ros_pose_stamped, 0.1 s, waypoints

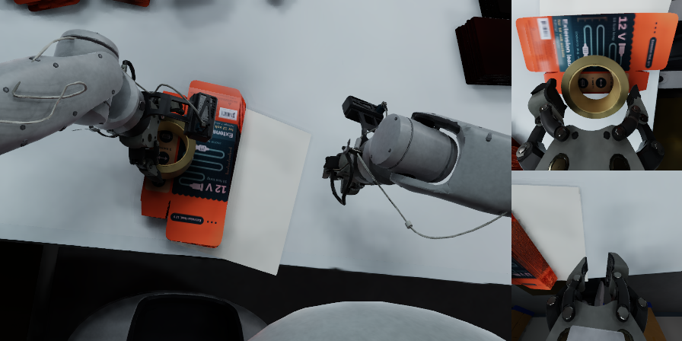R 364 -164 85, 8 0 -100, -15 -99 -2, 35. L 373 157 86, -1 -52 -86, -100 4 -1, 112. Camera 132 226 874, 26 -27 -93, 7 -95 30
right_pose: {position: {x: 0.3643, y: -0.1637, z: 0.0852}, orientation: {x: -0.996, y: 0.076, z: -0.038, w: 0.005}}
right_gripper: {position: 0.0346}
left_pose: {position: {x: 0.3734, y: 0.1575, z: 0.0862}, orientation: {x: 0.668, y: -0.694, z: 0.189, w: 0.191}}
left_gripper: {position: 0.1119}

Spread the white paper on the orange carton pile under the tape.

right_pose: {position: {x: 0.3339, y: -0.1269, z: 0.0437}, orientation: {x: -0.995, y: 0.066, z: -0.069, w: -0.005}}
right_gripper: {position: 0.0336}
left_pose: {position: {x: 0.3728, y: 0.1575, z: 0.0865}, orientation: {x: 0.670, y: -0.693, z: 0.188, w: 0.190}}
left_gripper: {position: 0.0840}
